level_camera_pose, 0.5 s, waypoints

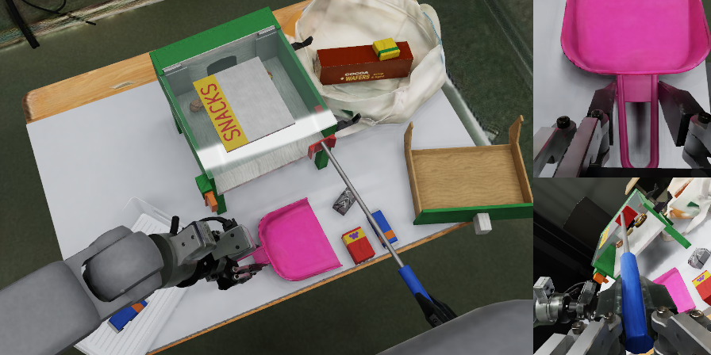R 216 778 145, -59 13 79, 62 71 35, 16. L -13 946 247, 58 77 25, 40 0 -92, 34. Camera 979, 0 92 39, 100 0 0
R554695286441513579562571535016 L497736312558577525540500408034

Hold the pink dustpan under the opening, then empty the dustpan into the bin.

R554695286440513579561571535000 L496733312558578525541499409000
